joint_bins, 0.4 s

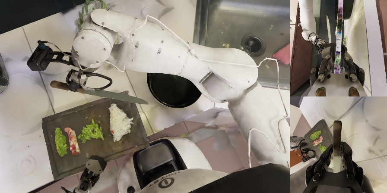R joints 0 -88 19 -61 5 5 77, 459 148 172, -5 57 -82, 78 -50 -39, 22. L joints 142 -62 -101 -125 153 27 42, 222 169 87, 64 -77 2, 2 -1 -100, 14. Camera 233 3 786, 18 -8 -98, -39 -92 0

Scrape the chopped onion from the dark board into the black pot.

130 167 134 88 156 184 111 0 120 135 126 101 126 96 111 0
